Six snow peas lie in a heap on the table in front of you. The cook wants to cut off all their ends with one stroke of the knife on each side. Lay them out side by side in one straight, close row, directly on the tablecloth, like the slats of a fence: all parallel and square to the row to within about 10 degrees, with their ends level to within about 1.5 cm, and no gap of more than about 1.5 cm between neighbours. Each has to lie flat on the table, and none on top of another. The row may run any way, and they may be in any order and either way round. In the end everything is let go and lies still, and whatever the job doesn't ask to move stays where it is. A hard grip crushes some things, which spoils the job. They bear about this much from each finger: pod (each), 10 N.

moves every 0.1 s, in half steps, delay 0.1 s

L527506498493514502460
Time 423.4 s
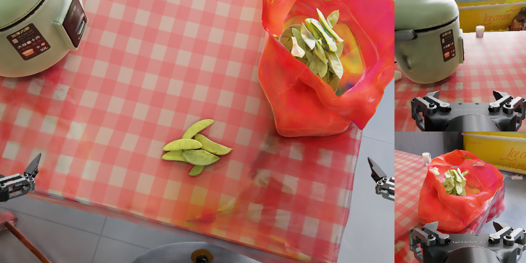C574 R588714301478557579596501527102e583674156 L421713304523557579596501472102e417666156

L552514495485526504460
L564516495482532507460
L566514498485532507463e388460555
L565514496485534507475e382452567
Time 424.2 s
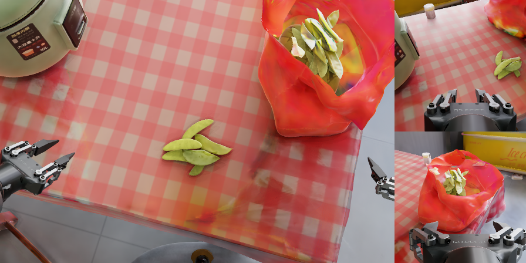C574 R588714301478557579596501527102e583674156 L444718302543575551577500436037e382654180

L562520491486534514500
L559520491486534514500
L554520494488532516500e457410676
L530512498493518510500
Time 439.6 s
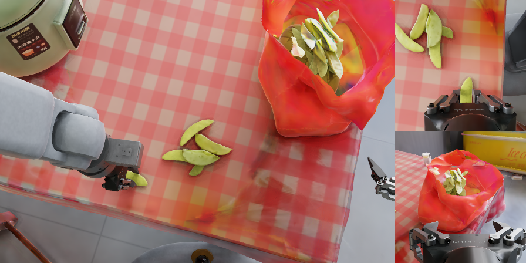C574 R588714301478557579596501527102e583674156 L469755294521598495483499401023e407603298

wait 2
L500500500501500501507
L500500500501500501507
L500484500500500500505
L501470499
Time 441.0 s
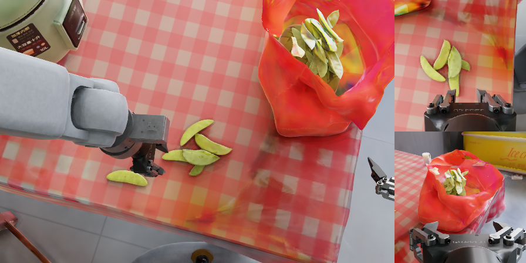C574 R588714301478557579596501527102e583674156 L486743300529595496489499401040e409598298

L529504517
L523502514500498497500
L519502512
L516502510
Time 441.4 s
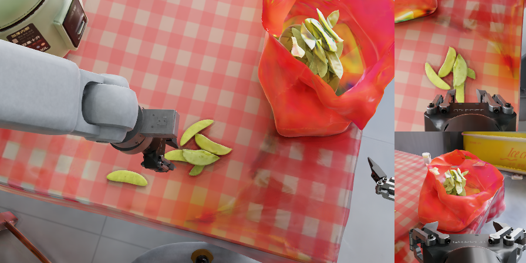C574 R588714301478557579596501527102e583674156 L491743303532595497491500400040e411600300

L513502507500498497500
L510502510
L511502508e511498505
L513500510e514498505
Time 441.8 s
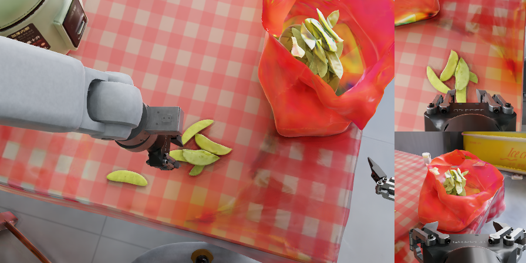C574 R588714301478557579596501527102e583674156 L493744304533594496491499400040e412601300

L507500507
L503500506
hold
hold
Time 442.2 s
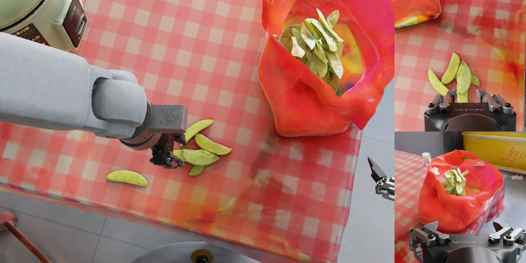C574 R588714301478557579596501527102e583674156 L495744305533594497491500400040e414601301

L500500503
L500500503
L500500503
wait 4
L504502501499504499500
L510506501496508499500
L511506503494508500500
L511506503496508501500
L511504503496510501500
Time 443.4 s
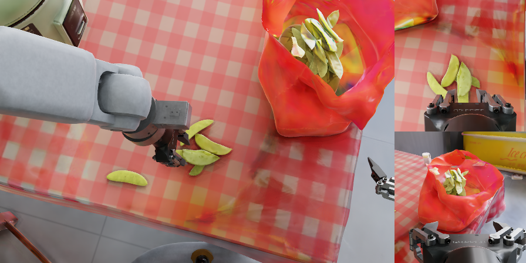C574 R588714301478557579596501527102e583674156 L496745305533594493487497401040e417601303

L513504501494510500500
L510504504496508501500
L507508504
L509510503
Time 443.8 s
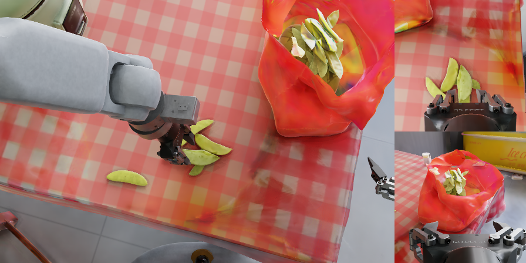C574 R588714301478557579596501527102e583674156 L499746305531594488481494402040e421602305

L506510500
L508510500
L507510501
L507510501
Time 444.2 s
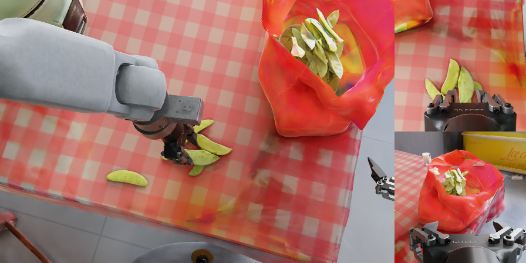C574 R588714301478557579596501527102e583674156 L500748305531594487480493402040e423604306

L506506503
L504508501
L501510499
L500512497e493518502
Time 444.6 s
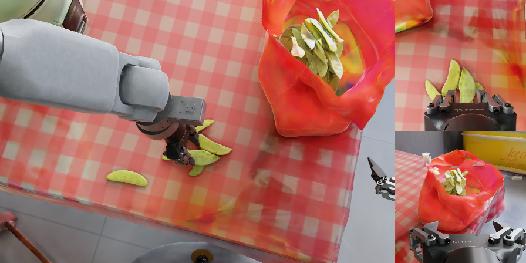C574 R588714301478557579596501527102e583674156 L501750306531594488481493402040e424605306

L500512500e492516500
L500508500
L500506500
L500504500
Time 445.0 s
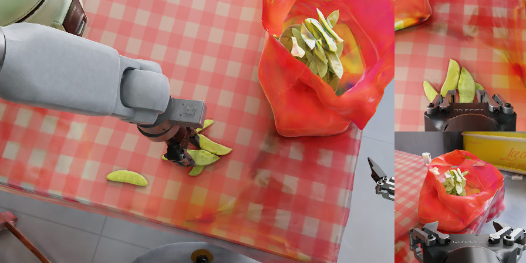C574 R588714301478557579596501527102e583674156 L501752305531594487480493402040e424608307

L499504501
hold
L500504500
hold
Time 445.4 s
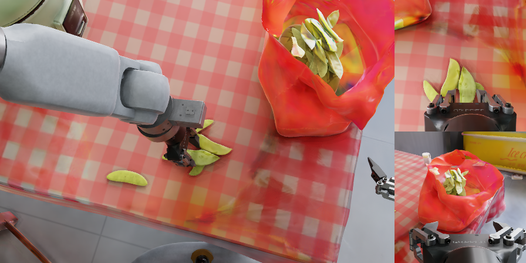C574 R588714301478557579596501527102e583674156 L501752305531594487481493402040e424608307

hold
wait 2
L500500500499500499495
L499500499500500500495
L496500499500500500495
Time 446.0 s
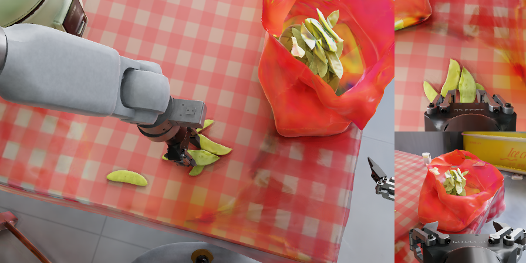C574 R588714301478557579596501527102e583674156 L501753306531594487480493402038e424609307

L497500497500500500495
L500500497500500500495
L500500497500500500495
L500498500500500500495
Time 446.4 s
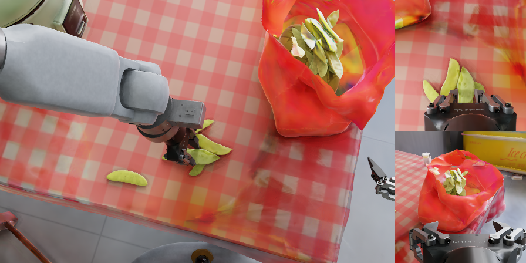C574 R588714301478557579596501527102e583674156 L501753305531594488480494402032e423609307

hold
hold
hold
L500500500500500500508
hold
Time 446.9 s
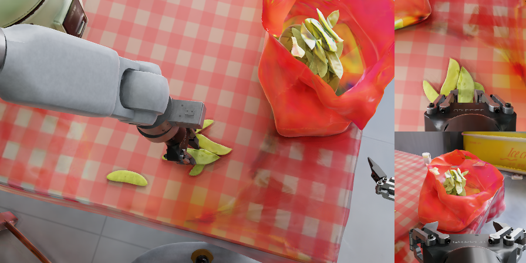C574 R588714301478557579596501527102e583674156 L501753305531594488480494402031e423608307

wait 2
L483474500
L466448501
L446456501503500503500
L435476495504500504500
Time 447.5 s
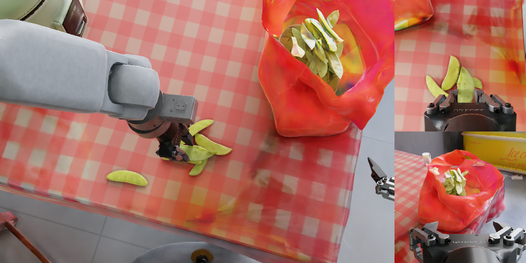C574 R588714301478557579596501527102e583674156 L496746306531594488481494402031e419603304

L428484491504500504500
L455488495
L455498495501500501500e461498479
L441506495503500503500e454500475
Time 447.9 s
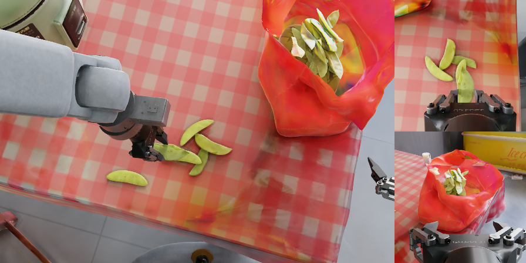C574 R588714301478557579596501527102e583674156 L484743306529595491481497402031e411598298

L429508495
L455504495
L466512498501500501500
L472520498503500503500
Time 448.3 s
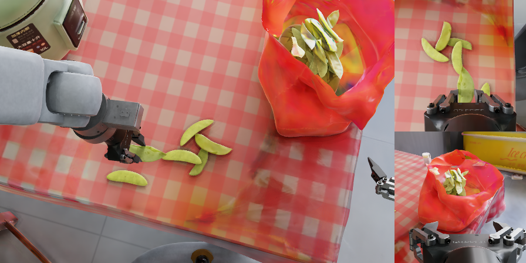C574 R588714301478557579596501527102e583674156 L473745305527596492481497402031e403598294

L472522498
L477518498
L482514502501500501500
L485512504
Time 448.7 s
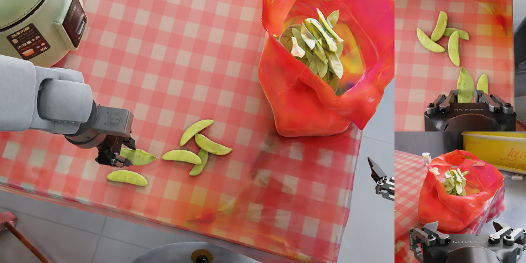C574 R588714301478557579596501527102e583674156 L468748304526596493481498402031e402599294

L486510503
L487510502
L489508503
L489508503503500500500
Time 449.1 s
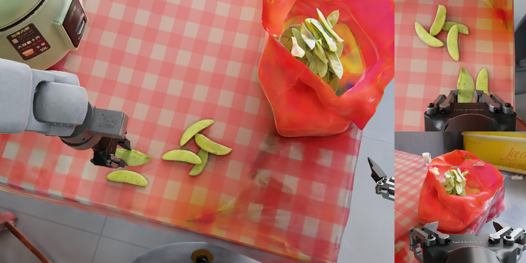C574 R588714301478557579596501527102e583674156 L465750304525597493481498402031e401599293

L490508504
L496506501
hold
hold
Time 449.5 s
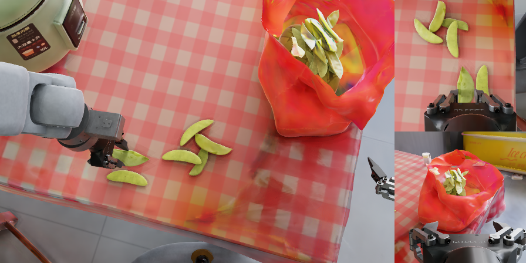C574 R588714301478557579596501527102e583674156 L464751304525597494481499402031e401600293

hold
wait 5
L499508501
L500518503500498500500
L501518501
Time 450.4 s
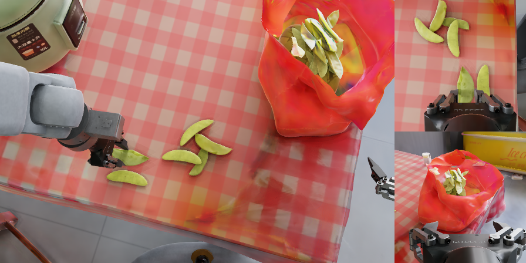C574 R588714301478557579596501527102e583674156 L464752305525597495481500402031e401601293

L501514501
L503508503
L503504503
L504500501500500500514
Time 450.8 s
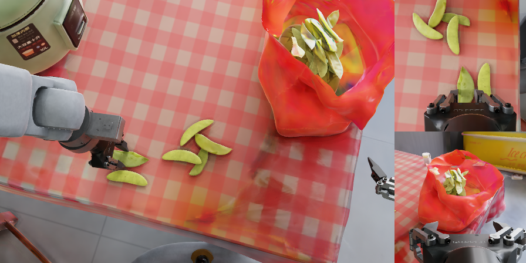C574 R588714301478557579596501527102e583674156 L463755305525597495482499402031e401603294

L503500500500500500506
hold
hold
hold
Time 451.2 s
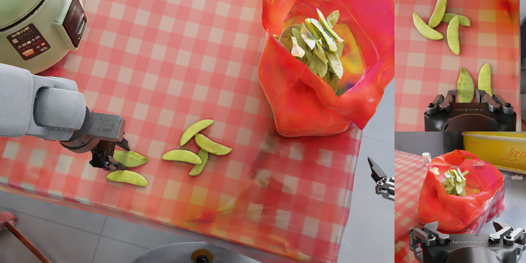C574 R588714301478557579596501527102e583674156 L464755305525597495482499402038e401603295

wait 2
L500484500
L500470500
L509462503497486500495
L516464501493472502495
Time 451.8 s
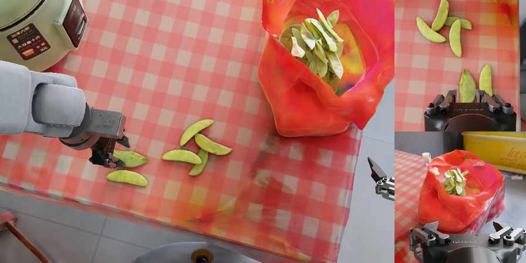C574 R588714301478557579596501527102e583674156 L464751306525597495484499401037e401601293

L531470508493468499495
L538478512494468497500e491508497
L540486514493468499500
L541490512493468499500
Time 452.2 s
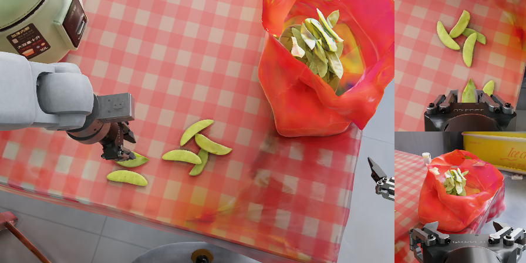C574 R588714301478557579596501527102e583674156 L470746307526596496508494401032e399600292

L543494519496468499500
L541496518494470497500e524502518
L541498518494470497500e533496521
L537500522496468499500
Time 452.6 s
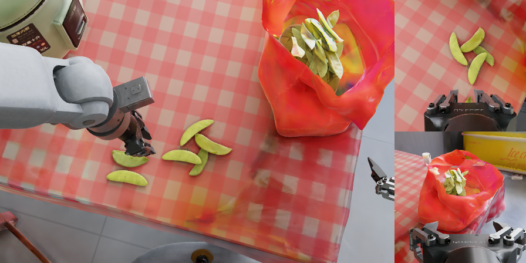C574 R588714301478557579596501527102e583674156 L479745310528596498531488406032e402603295

L523500514499482499500
L520502511497486497500e524492512
L523504511497480497500e530490515
L520502517499480499500
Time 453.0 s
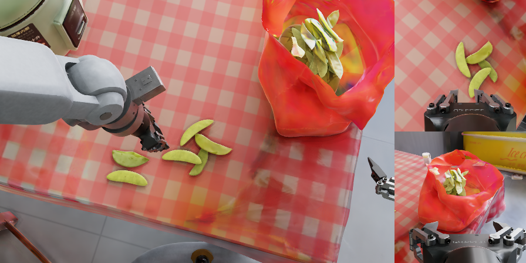C574 R588714301478557579596501527102e583674156 L485745312530595499546485412032e406603297

L511502508499488499500
L511502508499492499500
L513504507499490499500e521494510
L514504508499490499500e524492510
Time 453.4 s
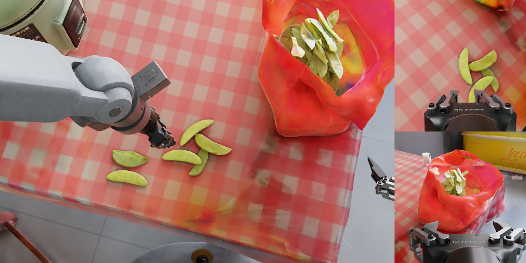C574 R588714301478557579596501527102e583674156 L489745314531595501554483418032e408604299

L507504507500490500500
L507504510500490500500
L511504505499492499500
L510502507500492497500
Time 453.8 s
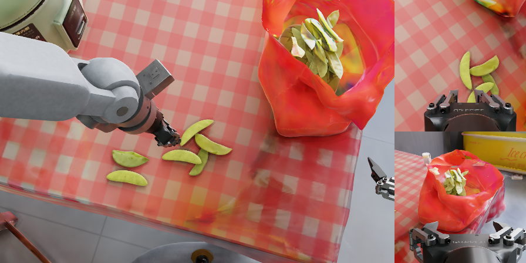C574 R588714301478557579596501527102e583674156 L491746315531595502560482422032e411603301

L506502506
Le509492503
Le510492501
hold
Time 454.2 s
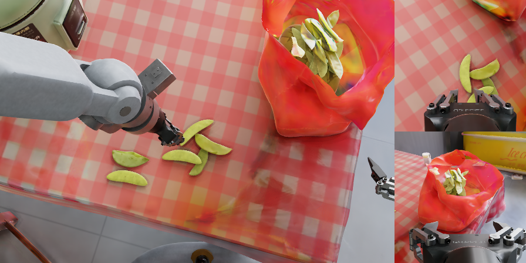C574 R588714301478557579596501527102e583674156 L492747315532595503562482423032e412604301

hold
hold
L503500503500502500500
L507500507
L510502510501504501500
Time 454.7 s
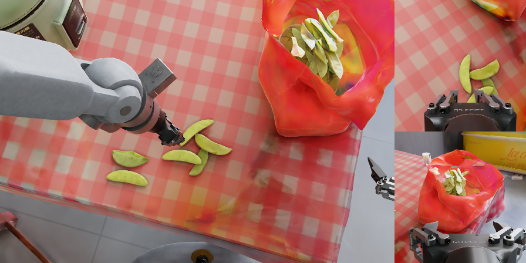C574 R588714301478557579596501527102e583674156 L492747316532595503561482423032e413603301

L511502508
L510502507501504501500
L510502507
L507502504
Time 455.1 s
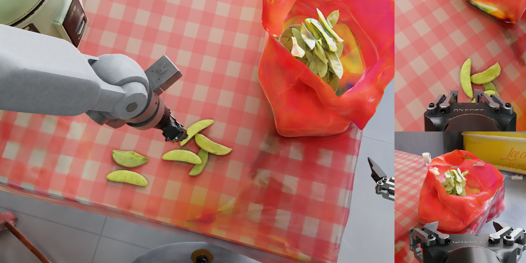C574 R588714301478557579596501527102e583674156 L494747318531595503560483422032e415603303

L507502504501504501500e517494505
L510502504e521492507
L511502508503504500500
L507502510
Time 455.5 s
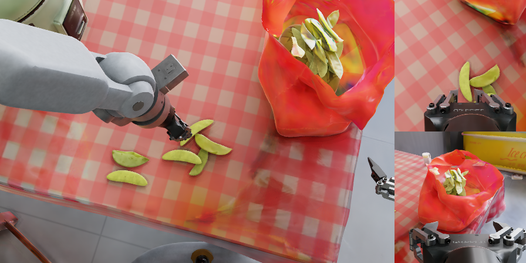C574 R588714301478557579596501527102e583674156 L496747318531595503558484420032e418603304

L509502508
L511504505500504500500
L510502504
L507502504
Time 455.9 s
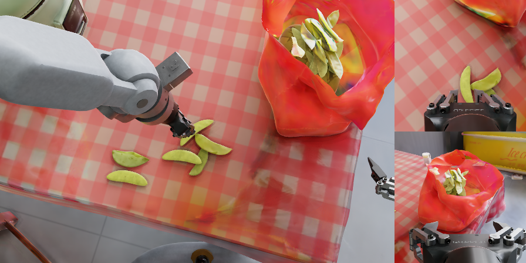C574 R588714301478557579596501527102e583674156 L498748320531595504556485419032e420603305

L509502506501502501500
L511504505501504501500e521496507
L510504507501504501500e521498507
L509504508503504500500
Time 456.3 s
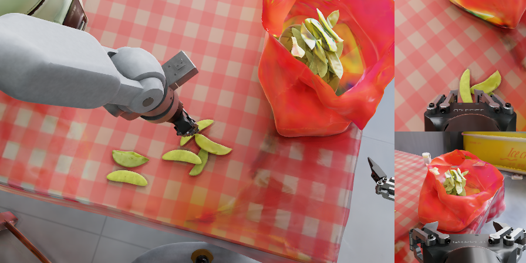C574 R588714301478557579596501527102e583674156 L500748321530595504555486418032e423604305

L507504510
L507504504
L507504504
L510506504
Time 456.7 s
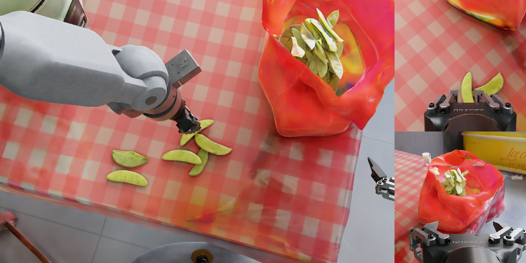C574 R588714301478557579596501527102e583674156 L501749323530595504554487417032e425604306

L510508504
L510508504
L510508504
L510508504
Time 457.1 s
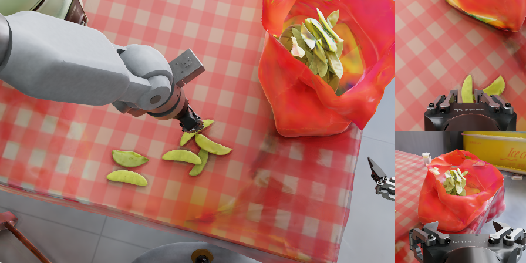C574 R588714301478557579596501527102e583674156 L502751324530595505554487417032e426605307

L507510501
L504512499
L504512499
L503508500
